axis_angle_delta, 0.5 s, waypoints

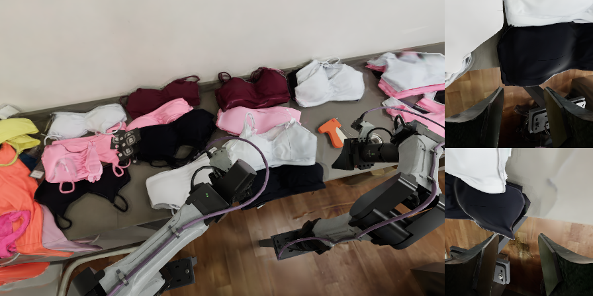R 208 -430 127, 43 32 -85, 1 -94 -35, 48. L 203 -56 144, 47 -33 -82, 2 -92 38, 49. Camera 51 31 802, 42 -10 -90, -22 -97 0

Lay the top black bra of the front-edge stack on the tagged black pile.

right position: 0.5 0.5 0.2; rotation: 0.76 -0.62 -0.19 2.7; gripper: 4.9
left position: 0.0 -0.8 -1.6; rotation: 0.88 0.16 0.45 1.0; gripper: 5.0
